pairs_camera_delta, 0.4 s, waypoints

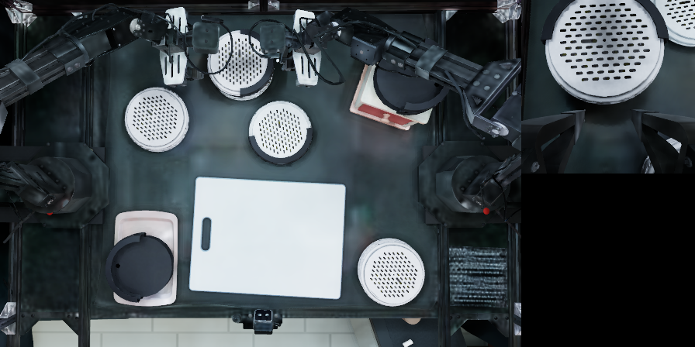R 56 -253 817, -41 4 91, 3 100 -3, 4. L -136 -251 798, 43 3 90, -2 100 -3, 51. Camera 867, -1 -3 -100

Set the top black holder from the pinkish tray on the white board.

R: position x=+28 y=+45 z=-7 rotation rx=+0.0 ry=-1.0 rz=+0.2 grip=+40 | L: position x=-15 y=+30 z=-37 rotation rx=+0.4 ry=+1.7 rz=-0.8 grip=-1
